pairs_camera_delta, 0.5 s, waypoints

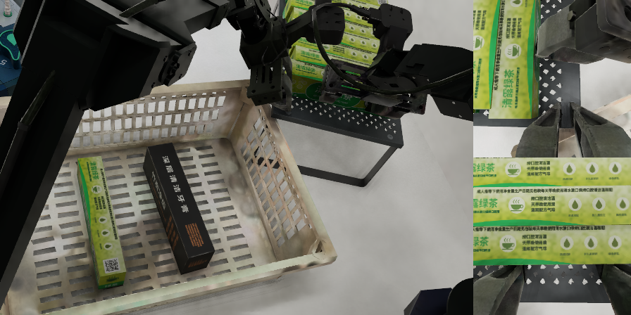R 174 -87 829, -18 9 98, 97 21 16, 69. L 74 -87 804, 36 57 74, -7 81 -59, 8. Camera 713, 26 -56 -78

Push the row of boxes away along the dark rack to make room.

R: position x=+3 y=-12 z=+5 rotation rx=+0.6 ry=+0.1 rz=+0.5 | L: position x=-9 y=+9 z=+11 rotation rx=-1.2 ry=-1.3 rz=+0.3 grip=-1
